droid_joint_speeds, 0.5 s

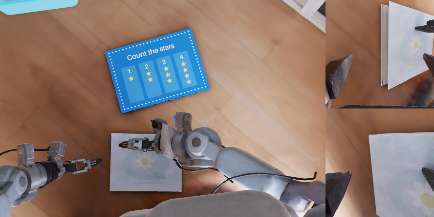R joints -59 71 -25 79 89 -27 16, 264 132 54, 12 70 -70, -10 -70 -71, 94. L joints 76 -26 9 -86 -78 26 24, 232 257 86, 18 -62 -76, -10 -78 62, 91. Camera 122 48 1438, 18 -2 -98, -11 -99 0

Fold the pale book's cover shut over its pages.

[0.14, -0.03, -0.18, -0.10, 0.14, 0.06, -0.06, 0.09, -0.01, 0.01, 0.02, 0.00, -0.01, -0.01, 0.00, 0.10]
